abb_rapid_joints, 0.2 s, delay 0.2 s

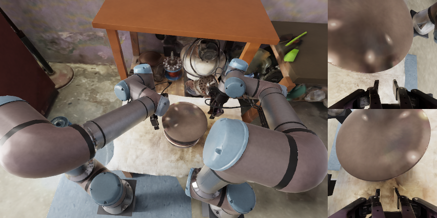R joints 74 -91 115 -98 -83 69, 406 -204 157, -23 18 -96, 97 11 -21, 32. L joints 58 -93 120 -103 -113 -125, 322 90 156, -40 -21 -89, -91 -6 42, 32. Camera -119 42 951, 57 1 -82, 5 -100 2
T_ROB_R: MoveAbsJ [74.4,-91.0,114.7,-97.9,-83.0,68.9], vmax, fine, tool0;
T_ROB_R: g_MoveTo 31.9;
T_ROB_L: MoveAbsJ [58.0,-93.0,120.3,-102.9,-113.4,-125.0], vmax, fine, tool0;
T_ROB_L: g_MoveTo 31.8;

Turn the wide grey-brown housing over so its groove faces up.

T_ROB_R: MoveAbsJ [70.7,-83.3,107.6,-85.3,-77.6,72.9], vmax, fine, tool0;
T_ROB_R: g_MoveTo 32.0;
T_ROB_L: MoveAbsJ [70.1,-85.0,119.2,-96.3,-133.1,-100.9], vmax, fine, tool0;
T_ROB_L: g_MoveTo 32.4;
